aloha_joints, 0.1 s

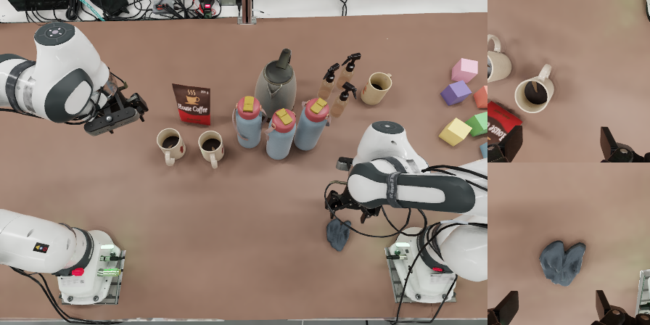R joints 31 -22 25 -171 43 129 29, 83 -289 96, -44 7 -90, -16 -99 1, 86. L joints -15 -31 -13 -150 -7 120 135, 332 358 263, 1 1 -100, -39 92 0, 85. Camera -89 8 1036, 36 2 -93, -1 -100 -2
[-0.262, -0.547, -0.221, -2.625, -0.128, 2.098, 2.348, 0.99, 0.533, -0.386, 0.441, -2.981, 0.744, 2.258, 0.507, 1.00]

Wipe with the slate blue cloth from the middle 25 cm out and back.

[-0.262, -0.547, -0.221, -2.625, -0.128, 2.098, 2.348, 1.00, 0.551, -0.355, 0.453, -2.990, 0.772, 2.307, 0.480, 1.00]
